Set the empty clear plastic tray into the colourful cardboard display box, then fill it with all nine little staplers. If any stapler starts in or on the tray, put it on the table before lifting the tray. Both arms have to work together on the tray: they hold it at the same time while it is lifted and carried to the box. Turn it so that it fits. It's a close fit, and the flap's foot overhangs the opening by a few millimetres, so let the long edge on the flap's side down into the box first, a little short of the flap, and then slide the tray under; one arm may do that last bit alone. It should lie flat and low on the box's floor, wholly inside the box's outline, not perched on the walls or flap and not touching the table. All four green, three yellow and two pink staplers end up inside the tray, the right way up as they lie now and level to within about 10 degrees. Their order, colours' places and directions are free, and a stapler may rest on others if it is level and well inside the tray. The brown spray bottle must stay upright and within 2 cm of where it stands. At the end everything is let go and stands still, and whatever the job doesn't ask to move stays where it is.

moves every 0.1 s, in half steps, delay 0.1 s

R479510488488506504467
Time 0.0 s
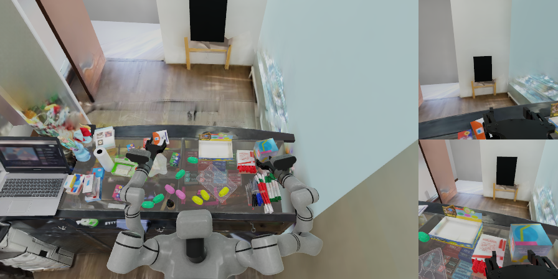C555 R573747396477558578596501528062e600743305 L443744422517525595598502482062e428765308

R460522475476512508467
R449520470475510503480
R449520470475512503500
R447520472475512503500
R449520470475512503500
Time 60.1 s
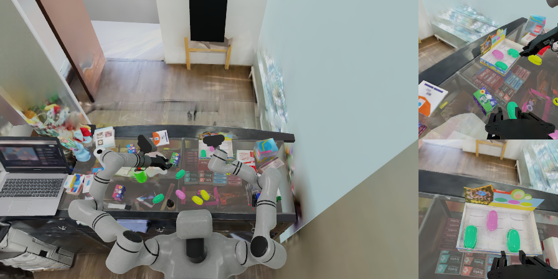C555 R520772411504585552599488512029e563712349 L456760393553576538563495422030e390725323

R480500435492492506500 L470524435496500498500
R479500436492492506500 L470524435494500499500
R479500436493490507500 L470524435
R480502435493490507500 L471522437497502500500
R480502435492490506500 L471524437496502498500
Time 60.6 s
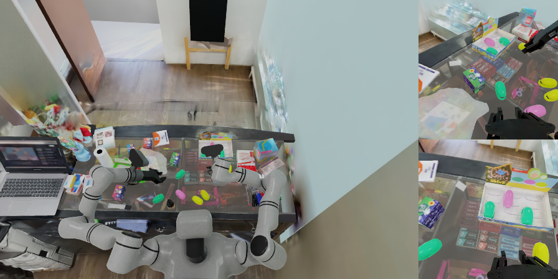C555 R513772393494588546598495521029e567714348 L450765377554576535562492422030e384730308

R479500434494490505500 L473524436493500497500
R477500435495490506500e500520497 L475526434494500499500
R476502433496488508500e498524497 L479520451496500498500
R477506435495490506500 L486516468
R486504461497492502500 L494508485
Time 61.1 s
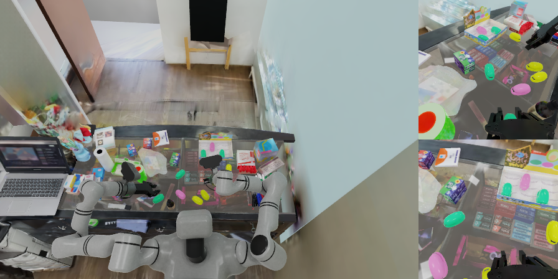C555 R508772376485590541595502530029e568717347 L444770365556576533561489422030e382733296

R488502474498492504500 L495508486496502498500
R490502473497490507500 L494508485
R491504474497488507500 L494510485496500498500
R493504480500488507500 L495510484496502498500
R494504485500488507500 L494510485496502498500
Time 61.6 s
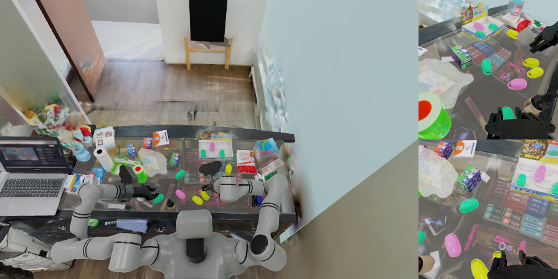C555 R505772370477589538592507540029e570720346 L443771361558576530559486421030e382735293

R497504485499488506500 L492510486496500498500
R498506487501490504500 L493512487495500496500
R495508486504490505500 L496514488
R497504492502494503500 L497510492
R500506493501494502500 L498510494497500500500
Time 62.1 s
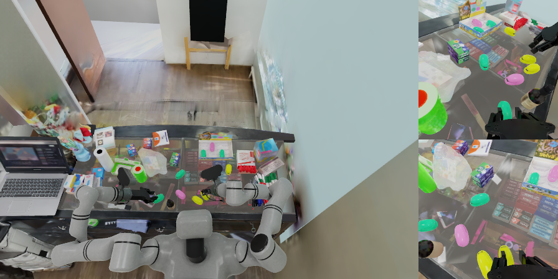C555 R503774367470588537587510548029e575723343 L442774359560575528559483421030e383736291

R500508493502490503500 L498512494496500498500
R500508493502492503500 L496512495
R502510496501494502500 L498508497
R499512496504490502500 L499504498
R500510497501494502500
